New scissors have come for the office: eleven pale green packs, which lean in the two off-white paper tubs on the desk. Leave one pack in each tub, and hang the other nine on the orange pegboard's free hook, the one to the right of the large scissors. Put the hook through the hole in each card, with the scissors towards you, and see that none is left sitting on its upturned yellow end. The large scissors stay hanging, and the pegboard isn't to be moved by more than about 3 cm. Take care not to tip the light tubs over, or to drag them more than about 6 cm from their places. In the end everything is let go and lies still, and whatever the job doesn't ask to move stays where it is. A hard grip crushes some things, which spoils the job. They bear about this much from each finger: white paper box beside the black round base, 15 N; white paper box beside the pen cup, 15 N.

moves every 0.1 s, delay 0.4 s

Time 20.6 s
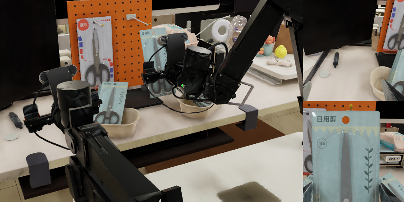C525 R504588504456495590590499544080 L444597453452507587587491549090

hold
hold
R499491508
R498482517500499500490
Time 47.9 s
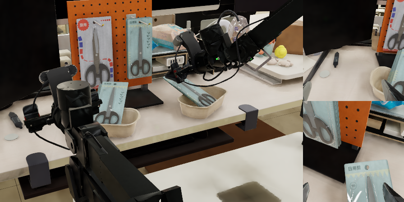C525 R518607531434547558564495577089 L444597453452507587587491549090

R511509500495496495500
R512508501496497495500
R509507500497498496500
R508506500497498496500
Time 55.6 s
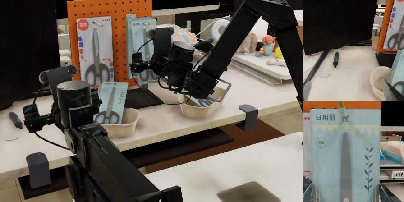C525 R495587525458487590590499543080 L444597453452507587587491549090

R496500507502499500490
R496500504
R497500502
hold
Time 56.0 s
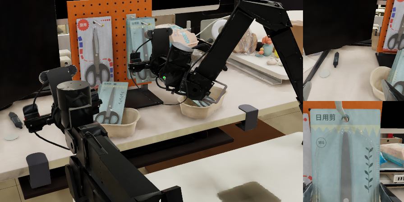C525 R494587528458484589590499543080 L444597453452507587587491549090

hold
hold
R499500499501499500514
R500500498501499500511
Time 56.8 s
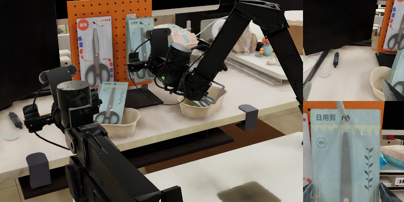C525 R493587529457482589590499543084 L444597453452507587587491549090

R517516500488492490500
R517521502486490489500
R517522502485490488500
R517522502485490488500
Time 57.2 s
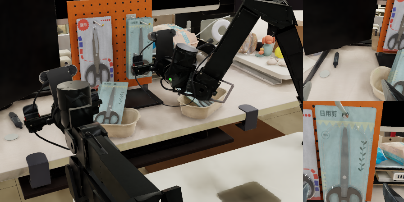C525 R497589525453488587588497547089 L444597453452507587587491549090

R518524502485490488500
R519525502485490488500
R522525503485490488500
R525526503485490487500
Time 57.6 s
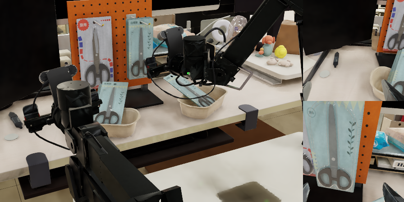C525 R503594526442508581581493558089 L444597453452507587587491549090

R529528504485490487500
R531530504485490487500
R521521502490493491500
R518519501492493492500
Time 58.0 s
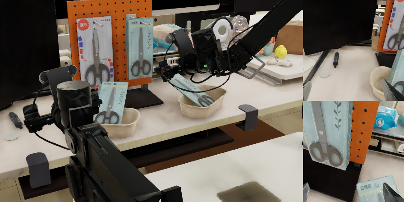C525 R510601528435530570572493569089 L444597453452507587587491549090

R519518501492493493500
R522518504492494492500
R513512500494496494500
R511510499495496495500
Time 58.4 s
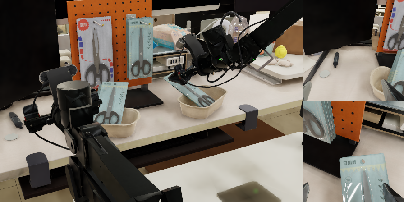C525 R519609531434549557563496577089 L444597453452507587587491549090

R510507501496497496500
R511508502496497496500
R509506501497497497500
R507506500497497497500
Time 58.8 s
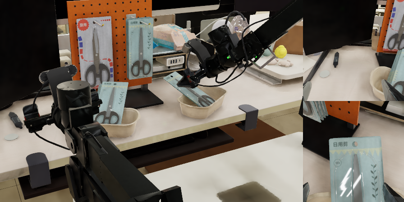C525 R525614532434558548558498581089 L444597453452507587587491549090

R507506501497498497500
R507506501497498497500
R508507501497498497500
R506506500497498497500
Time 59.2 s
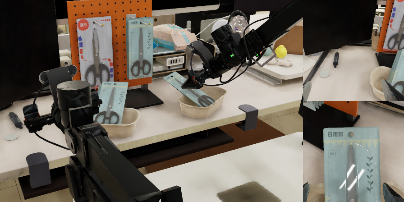C525 R528616533435562544555499583089 L444597453452507587587491549090

R503504499
R501502498
R501502499
R501502499
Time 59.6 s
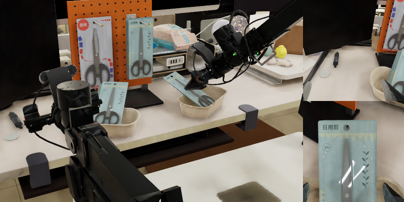C525 R531618534436565540553501585089 L444597453452507587587491549090

hold
hold
hold
hold
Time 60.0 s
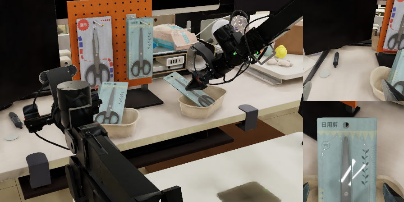C525 R531618534436566539552501585089 L444597453452507587587491549090

hold
hold
R499504501
R497506501
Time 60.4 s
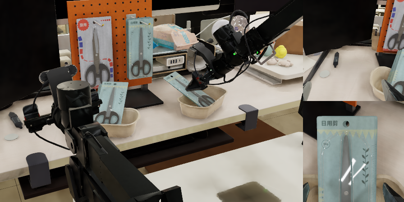C525 R531618534436567538552501585089 L444597453452507587587491549090

R496506501501501501500
R497504502
R498505503
R497506503
R498504502
R499502501
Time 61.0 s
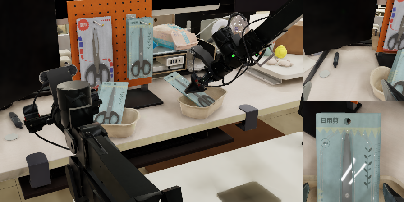C525 R531621534436567538552501585089 L444597453452507587587491549090

hold
hold
hold
hold
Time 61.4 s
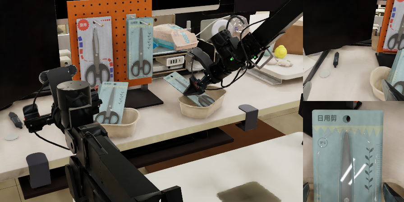C525 R530622534436567538552501585089 L444597453452507587587491549090

hold
hold
R500501500500500500480
R500501500500500500480
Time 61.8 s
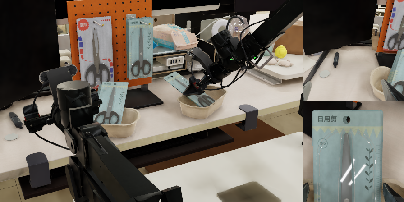C525 R530622535436567539552501585089 L444597453452507587587491549090

R500500500500500500488
R500500500500500500490
R500500500500500500490
R500500500500500500490
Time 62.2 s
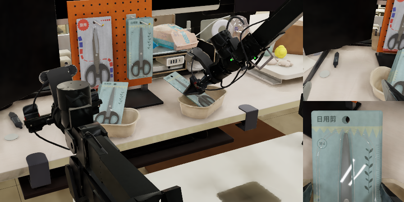C525 R530623535436566539553501585080 L444597453452507587587491549090

R500484501502501502490
R499468501504503504490
R495459497507505506490
R492460493508507507490
R489469483509509508490
R487475477510511509490
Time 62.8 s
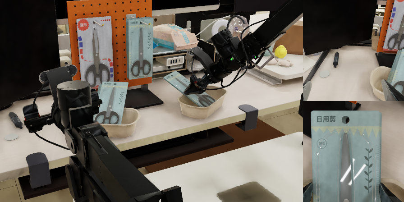C525 R530620534436565540553501585080 L444597453452507587587491549090

R490483484507508507490
R490481486509510508490
R487480481511512510490
R488483482509509509490
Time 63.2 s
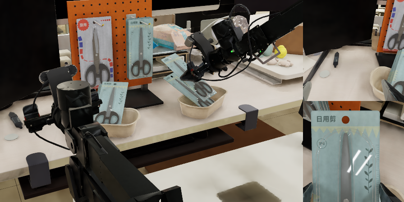C525 R526608529434555551560497580080 L444597453452507587587491549090

R488481486510511510490
R485481484512513511490
R481480480514513513490
R482478483514514514490
